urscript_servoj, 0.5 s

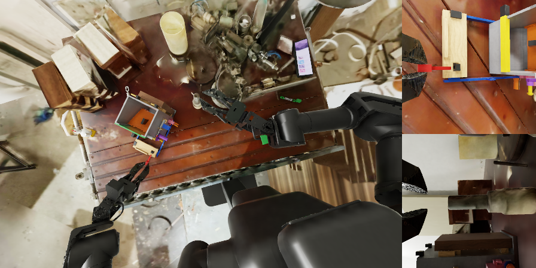R joints -55 -44 88 -127 123 0 39, 432 98 195, 71 70 -13, -70 72 3, 25. L joints -86 133 -118 -122 39 6 -40, 211 450 38, 46 -41 -79, -66 -75 0, 11. Camera 288 136 700, 1 1 -100, -25 -97 -1
servoj([-0.9519, -0.7765, 1.5416, -2.2221, 2.1476, 0.0079, 0.6830]) # right
rq_move(187) # right
servoj([-1.4993, 2.3162, -2.0552, -2.1290, 0.6768, 0.1069, -0.6920]) # left
rq_move(224) # left

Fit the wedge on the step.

rq_move(184) # right
servoj([-1.5031, 2.3001, -2.0659, -2.1392, 0.6791, 0.1261, -0.6573]) # left
rq_move(255) # left
